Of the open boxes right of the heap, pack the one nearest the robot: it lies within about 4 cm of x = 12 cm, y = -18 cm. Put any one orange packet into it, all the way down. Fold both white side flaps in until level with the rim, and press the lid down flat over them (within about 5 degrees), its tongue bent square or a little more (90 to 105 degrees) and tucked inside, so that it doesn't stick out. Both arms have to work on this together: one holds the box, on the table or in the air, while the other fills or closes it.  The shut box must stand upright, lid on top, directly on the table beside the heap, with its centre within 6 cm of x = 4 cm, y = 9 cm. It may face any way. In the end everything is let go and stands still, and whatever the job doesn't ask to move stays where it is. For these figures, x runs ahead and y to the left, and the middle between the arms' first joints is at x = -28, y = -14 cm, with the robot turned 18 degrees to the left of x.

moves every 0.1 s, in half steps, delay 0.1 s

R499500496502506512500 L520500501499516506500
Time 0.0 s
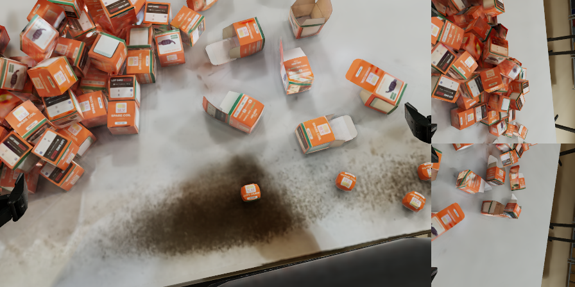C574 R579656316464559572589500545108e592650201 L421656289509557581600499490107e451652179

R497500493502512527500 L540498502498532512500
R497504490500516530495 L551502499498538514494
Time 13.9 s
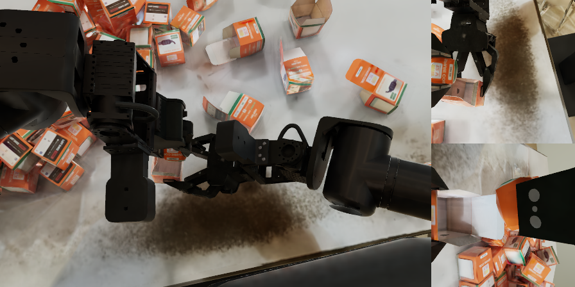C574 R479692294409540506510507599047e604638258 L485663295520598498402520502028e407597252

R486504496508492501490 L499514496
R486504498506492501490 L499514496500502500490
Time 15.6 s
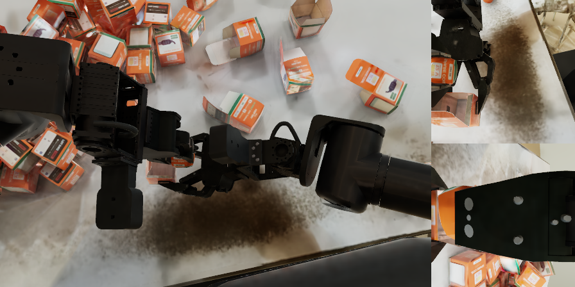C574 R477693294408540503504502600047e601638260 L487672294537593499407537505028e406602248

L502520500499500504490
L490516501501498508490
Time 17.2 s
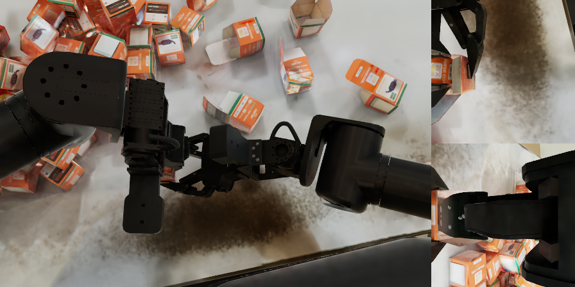C574 R477693294408540503504502600047e601638260 L479685295501600501400501505028e413605254

L502500500500500500506
L502500500
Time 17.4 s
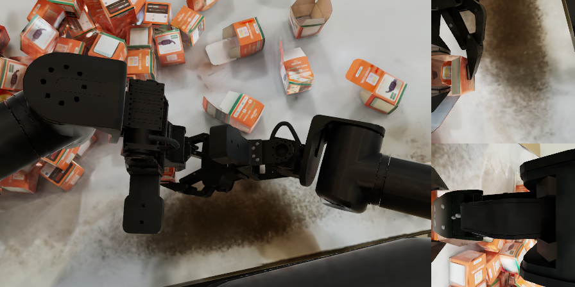C574 R477693294408540503504502600047e601638260 L479685294501600501400501506038e413605253

hold
hold
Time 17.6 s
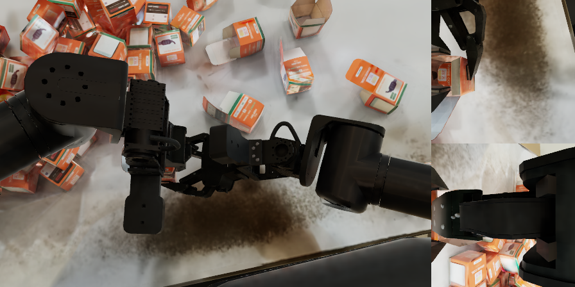C574 R477693294408540503504502600047e601638260 L479685294501600501400501506036e413606254

L502488500499498496500
L502478500499498492500
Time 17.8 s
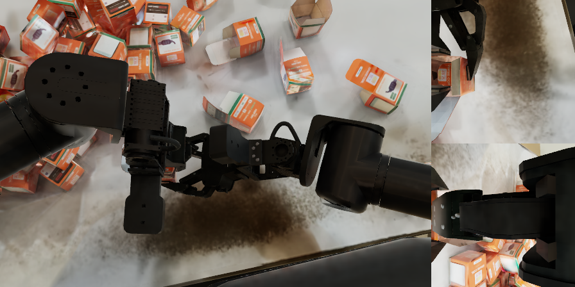C574 R477693294408540503504502600047e601638260 L479685294501600500400501505035e413605253

L502466502501500480500
L504456501500500470500
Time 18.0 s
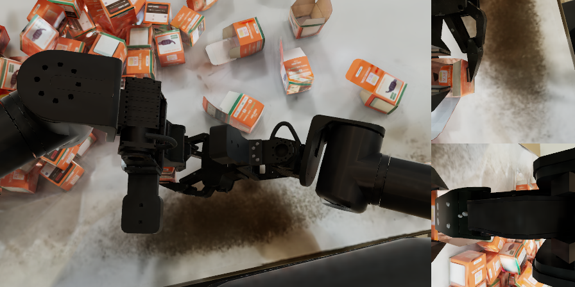C574 R477693294408540503504502600047e601638260 L480682294506600500400506505035e411605252

L499454504500500470500
L499454504500500472500
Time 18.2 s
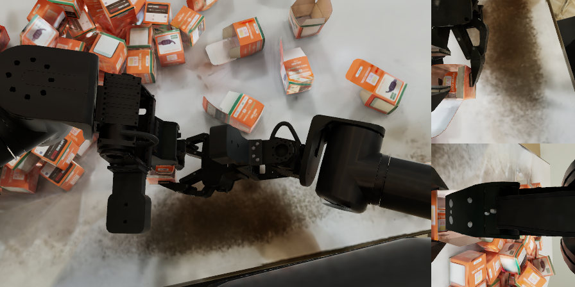C574 R477693294408540503504502600047e601638260 L480678294517598499402517505035e408603250

L497472504490456484500
L493490505478412497500
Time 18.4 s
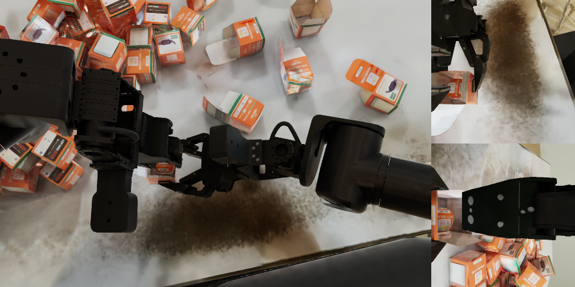C574 R477693294408540503504502600047e601638260 L481674294526597499403526499035e405603247

L499502494470398500500
L503500490470400500500e488540456
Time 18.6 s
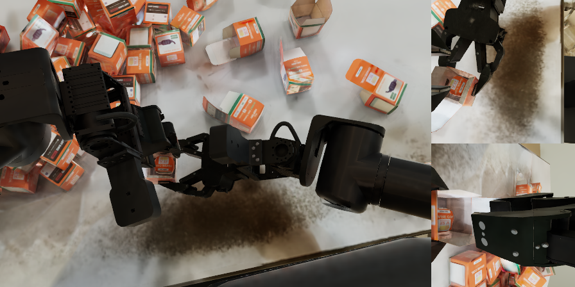C574 R477693294408540503504502600047e601638260 L480674295526596500410525463035e402604242

L503498492474406500516e499544467
L505498491484440498516
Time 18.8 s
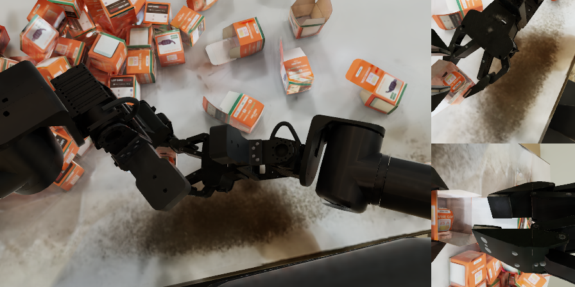C574 R477693294408540503504502600047e601638260 L479674295526597500429519432037e401607239

L505498493482438497511
L502498500478420499522
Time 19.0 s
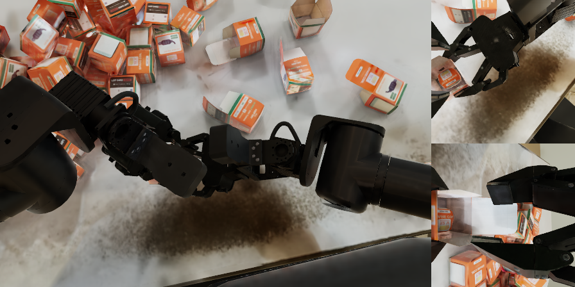C574 R477693294408540503504502600047e601638260 L480674295526596500447514416049e402611237

L507498495484442500520
L507496495482436499514
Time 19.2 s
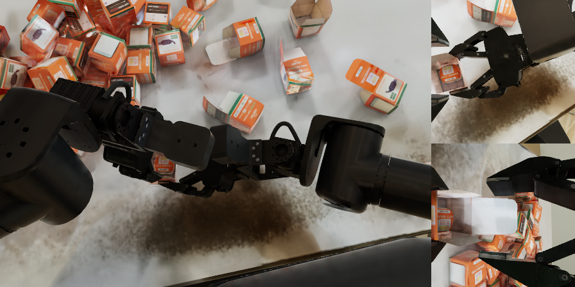C574 R477693294408540503504502600047e601638260 L479674295526597500471507405061e404613238

L502498498486454500500
L508496499496484497500
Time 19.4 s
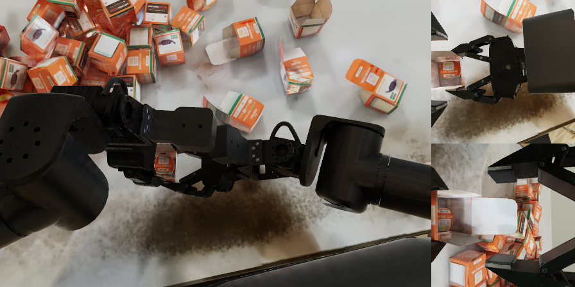C574 R477693294408540503504502600047e601638260 L479674294526597499491502400069e406615239

hold
hold
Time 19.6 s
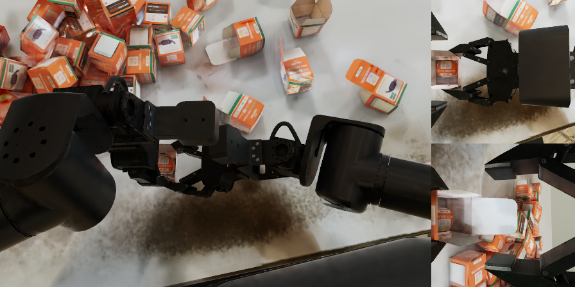C574 R477693294408540503504502600047e601638260 L480674294527596499494501400070e407616240

hold
hold
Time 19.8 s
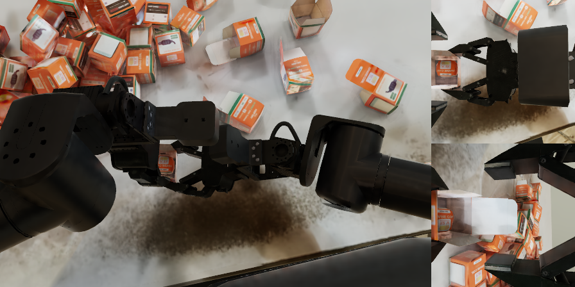C574 R477693294408540503504502600047e601638260 L480674294527596499495501400070e407616239

L498520500499498496500
L496542501499498492500
L492546501497498492500
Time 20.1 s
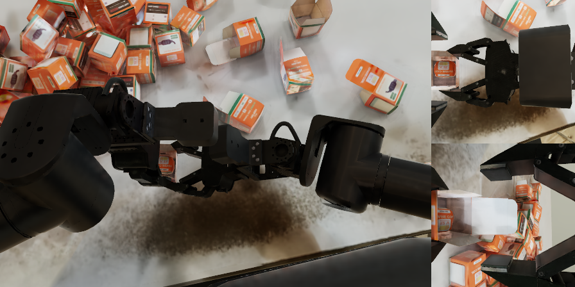C574 R477693294408540503504502600047e601638260 L481676294529596500495501400070e407617238

L492536499497498493500
L494516501498498498488
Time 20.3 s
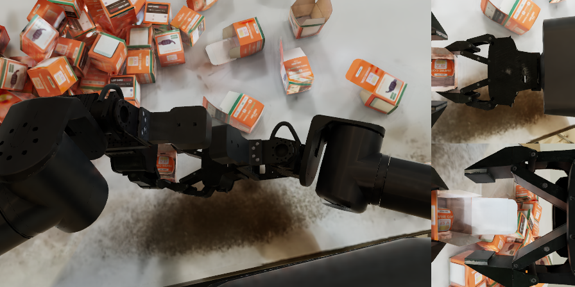C574 R477693294408540503504502600047e601638260 L480680294532595499495501400070e406619236

L494504499500500500488
L496496499500500500480
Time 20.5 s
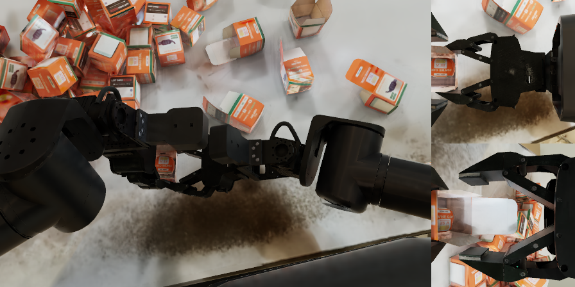C574 R477693294408540503504502600047e601638260 L479682294532595499495500400064e406620235

L496494499500500500487
L498494500500500500481
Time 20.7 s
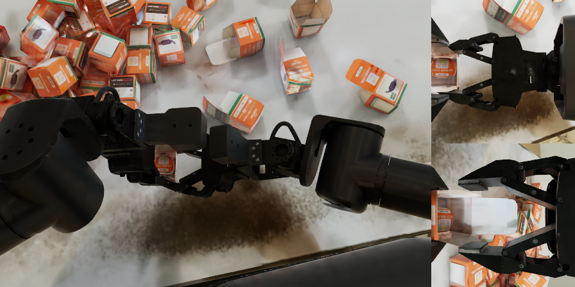C574 R477693294408540503504502600047e601638260 L479681294532595499495500400052e406619235

L498496500500500500487
L498496502500500500481
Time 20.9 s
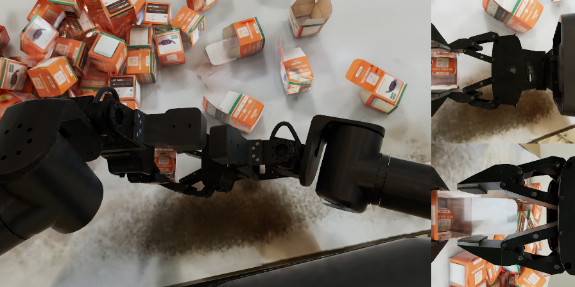C574 R477693294408540503504502600047e601638260 L479681294532595499495500400042e406619235

L498496502500500500487
L498498502502500500479
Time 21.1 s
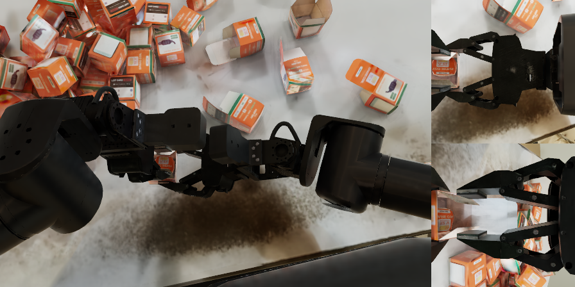C574 R477693294408540503504502600047e601638260 L479681294532595498495500400031e406619235

L498500502502500500485
L500504500500500500483
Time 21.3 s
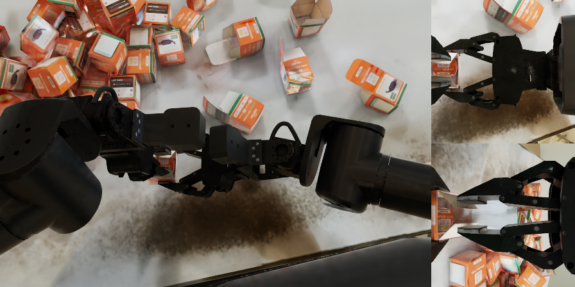C574 R477693294408540503504502600048e601638260 L479681294532595499495500400019e405619234

L500508500500500500490
L500512500500500500490
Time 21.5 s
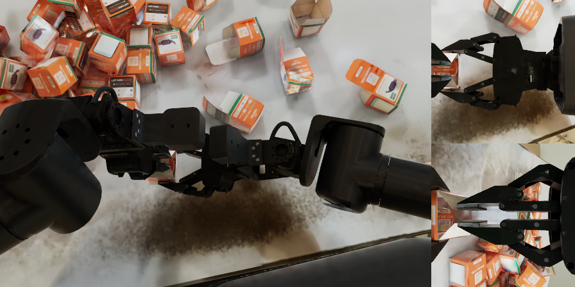C574 R477693294408540503504502600048e601638260 L479681294532595499495501400007e405619234

L500514498
L500514498
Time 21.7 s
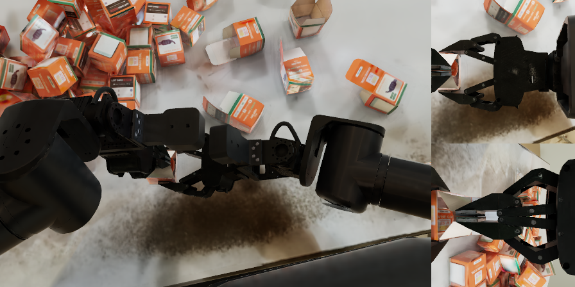C574 R477693294408540503504502600048e601638260 L478682294532595499495501400000e405619234

L500514498
L502510498
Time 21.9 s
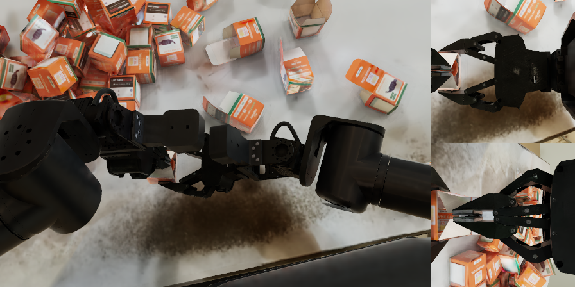C574 R477693294408540503504502600048e601638260 L478683294532595499495501400000e406620234

L502508498
L502504498
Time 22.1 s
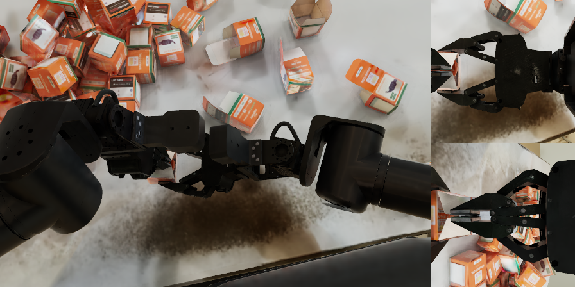C574 R477693294408540503504502600048e601638260 L478683294532595499495501400000e406620234

L500504498
L494474499499500494500
L486446498500500488500
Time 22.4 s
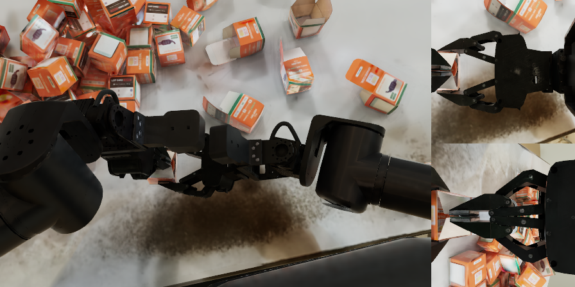C574 R477693294408540503504502600048e601638260 L479683294533594498495500400000e405620234

L467434505502498484500
L457440506501500482500
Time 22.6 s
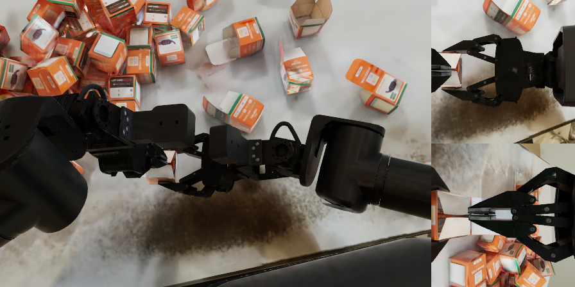C574 R477693294408540503504502600048e601638260 L477677294538592498495500400000e403617231

L447458507500498484500
L447474507500498486500
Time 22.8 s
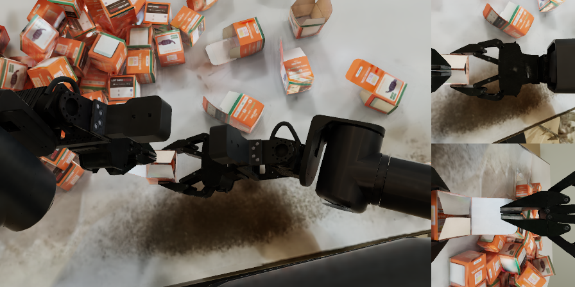C574 R477693294408540503504502600048e601638260 L473671294544590498495500400000e399615227

L453486503500498488500
L469494504499498494500e493500479
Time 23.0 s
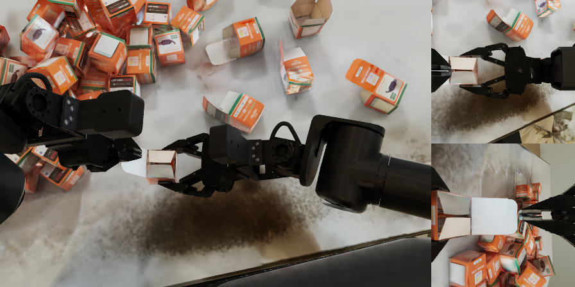C574 R477693294408540503504502600048e601638260 L468669294549587498495501400000e397613224

L477504503499498494500e496506483
L484510502499500490500
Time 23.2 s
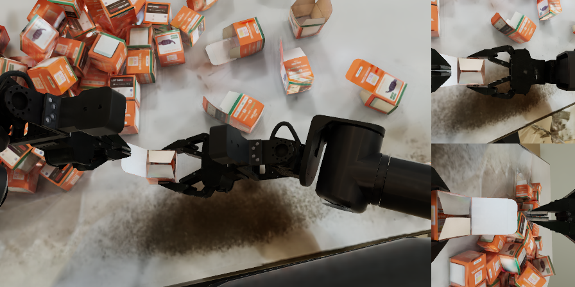C574 R477693294408540503504502600048e601638260 L465668295551586498495500400000e396612222

L478512501499498492500
L482510501499498494500
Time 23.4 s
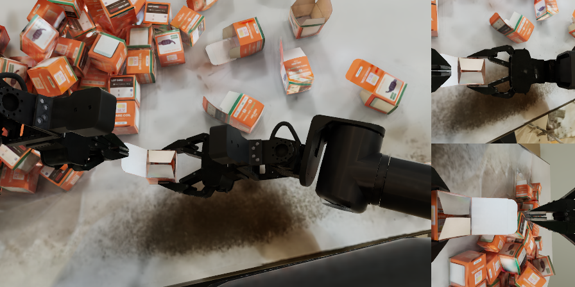C574 R477693294408540503504502600048e601638260 L464669295554584498495501400000e395613220

L486508500
L486508500501500496500
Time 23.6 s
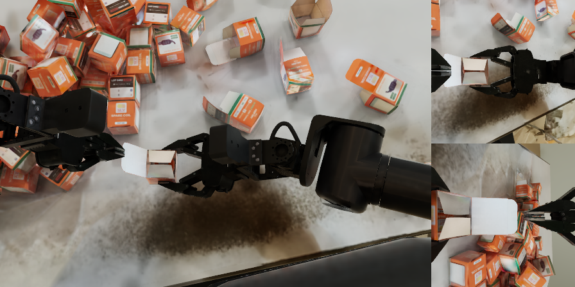C574 R477693294408540503504502600048e601638260 L462670295555583498495500400000e395612219

L488506500501500494500
L488508502499498494500
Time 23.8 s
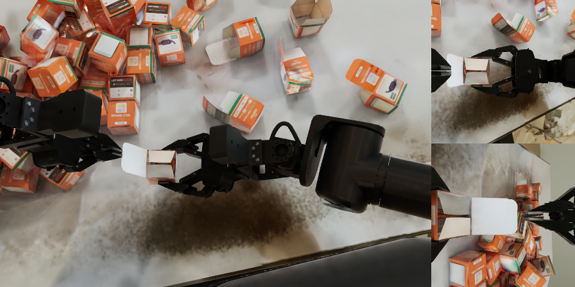C574 R477693294408540503504502600048e601638260 L461671295557582498495501400000e395612219

L488508502
L492506501
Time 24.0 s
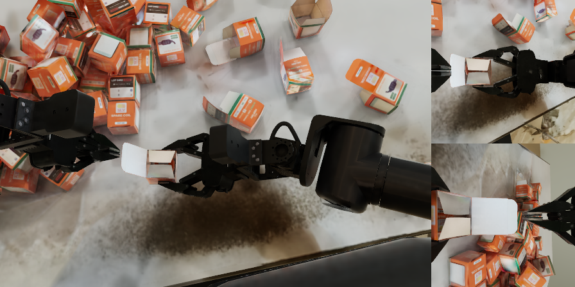C574 R477693294408540503504502600048e601638260 L460671295558581498495501400000e395612218

L496502499
hold
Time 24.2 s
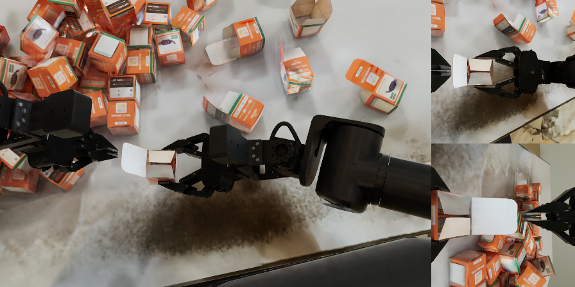C574 R477693294408540503504502600048e601638260 L460672295558581498495500400000e395612218

hold
L506504499
L516506498
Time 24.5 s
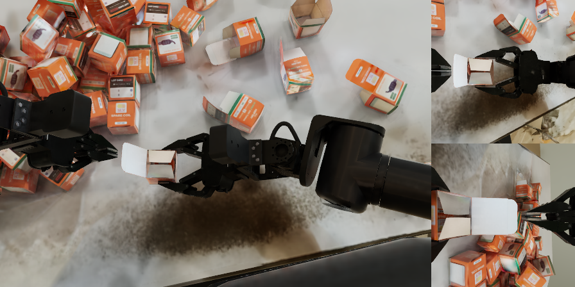C574 R477693294408540503504502600048e601638260 L460672295558581498496501400000e395613218

L516506498
L514504498
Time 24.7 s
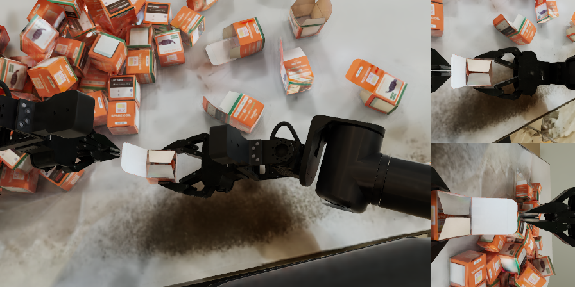C574 R477693294408540503504502600048e601638260 L461672295558581498496501400000e395613218

L506504499
L504502499
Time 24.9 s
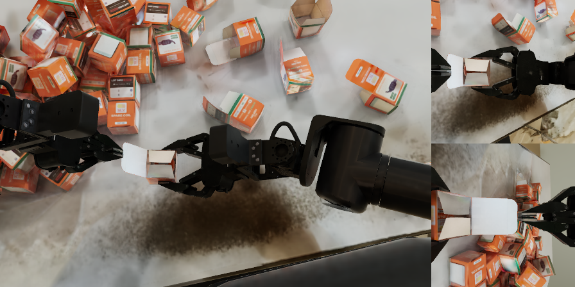C574 R477693294408540503504502600048e601638260 L462672295559581498496501400000e395613218

hold
L504502499
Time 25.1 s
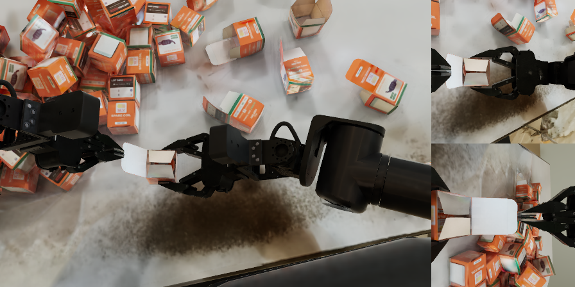C574 R477693294408540503504502600048e601638260 L462673295559581498496501400000e395613218

L504502499
L502502498
L502502500
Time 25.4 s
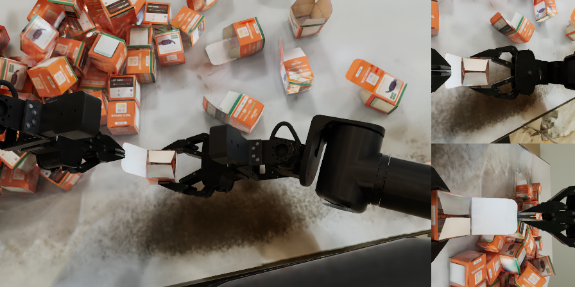C574 R477693294408540503504502600048e601638260 L462673295559581498496501400000e395614219

L502502500
L502502500
L500504500
L502504500
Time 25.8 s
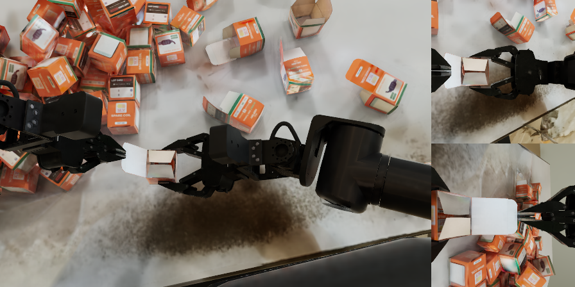C574 R477693294408540503504502600048e601638260 L462673295558581498496501400000e396614219

L502504498
L502504498
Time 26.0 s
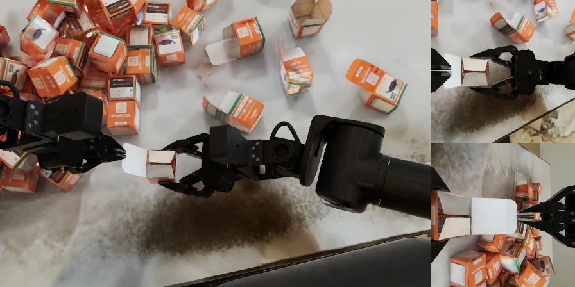C574 R477693294408540503504502600048e601638260 L463673295558581498496501400000e396614219

L502506500
L504506501
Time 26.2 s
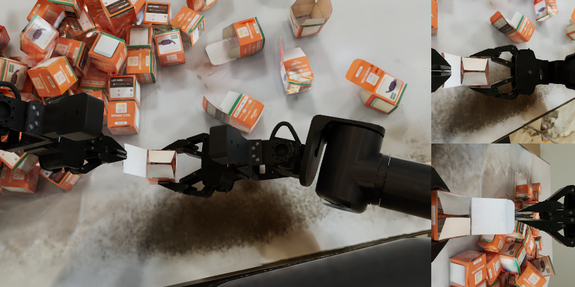C574 R477693294408540503504502600048e601638260 L463674295558581498496501400000e396614219

L504506501
L502506500
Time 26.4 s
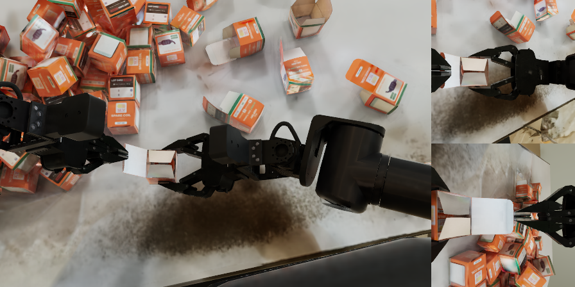C574 R477693294408540503504502600048e601638260 L463674295558581498496501400000e396614219

L502506500
L502504500
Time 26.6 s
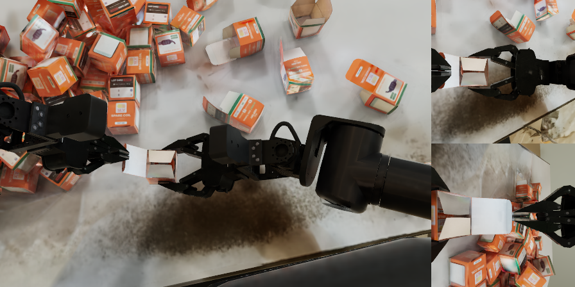C574 R477693294408540503504502600048e601638260 L464675295558581498496501400000e396615219

L502502498
L500504500
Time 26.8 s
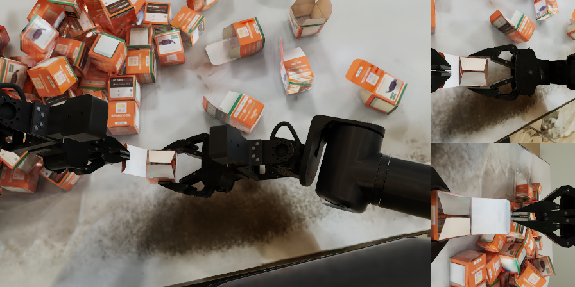C574 R477693294408540503504502600048e601638260 L464675295559581498496501400000e396615219

L500504500
L502504500
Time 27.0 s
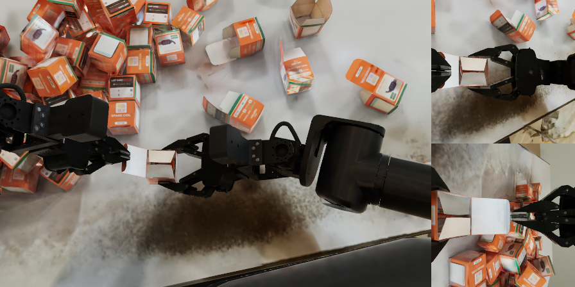C574 R477693294408540503504502600048e601638260 L464675295558581498496500400000e396615219

L502502500
hold
